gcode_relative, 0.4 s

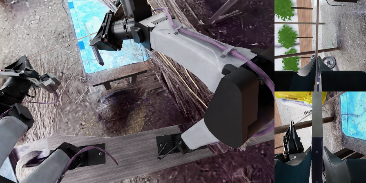R 375 92 145, 35 79 -51, -2 -54 -84, 21. L 347 335 123, 96 -25 -16, -18 -8 -98, 3. Camera 63 6 532, 30 -10 -95, -12 -99 6

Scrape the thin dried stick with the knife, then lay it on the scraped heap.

T1 G91 G1 X22.2 Y-52.9 Z-2.1 A0.3 B0.2 C0.1 S0.0
T2 G91 G1 X0.0 Y0.2 Z0.4 A0.0 B0.0 C0.0 S0.0
